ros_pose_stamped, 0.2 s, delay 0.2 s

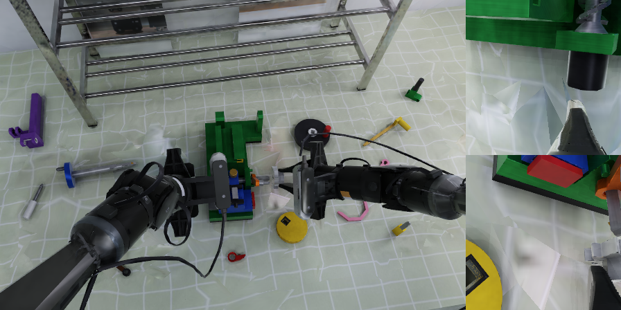R 370 -85 44, 49 60 -63, 82 -7 57, 23. L 357 103 73, 41 -18 -89, -91 2 -42, 40. Camera 92 59 676, 47 -7 -88, -14 -99 0
right_pose: {position: {x: 0.3701, y: -0.0852, z: 0.0439}, orientation: {x: -0.590, y: -0.684, z: -0.429, w: 0.014}}
right_gripper: {position: 0.0232}
left_pose: {position: {x: 0.3565, y: 0.1033, z: 0.0732}, orientation: {x: -0.666, y: 0.709, z: -0.211, w: 0.090}}
left_gripper: {position: 0.0404}

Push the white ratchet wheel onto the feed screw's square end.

right_pose: {position: {x: 0.3701, y: -0.0853, z: 0.0440}, orientation: {x: -0.590, y: -0.683, z: -0.429, w: 0.014}}
right_gripper: {position: 0.0000}
left_pose: {position: {x: 0.3641, y: 0.0944, z: 0.0757}, orientation: {x: -0.651, y: 0.718, z: -0.226, w: 0.099}}
left_gripper: {position: 0.0393}
